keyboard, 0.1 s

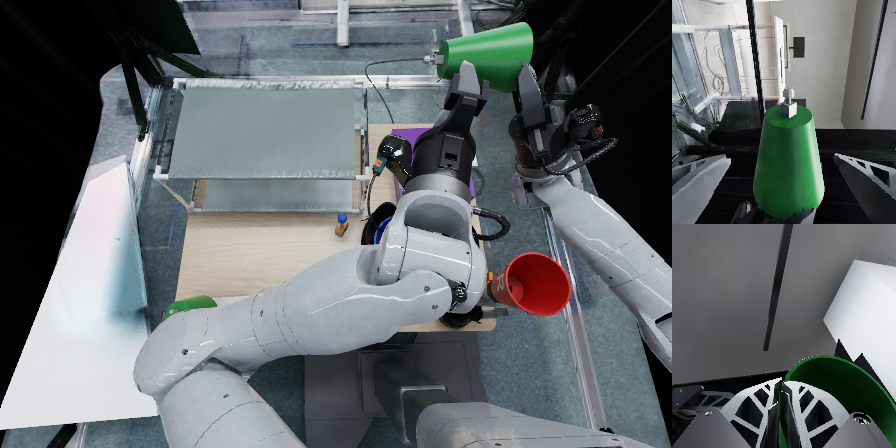R 250 330 326, -55 -78 30, 19 24 95, 5. L 161 343 303, 27 9 96, 4 -100 9, 77. Camera 792, 0 95 32, 100 0 0

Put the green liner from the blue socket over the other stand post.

R> x5 L> d2 r2 w1 q1
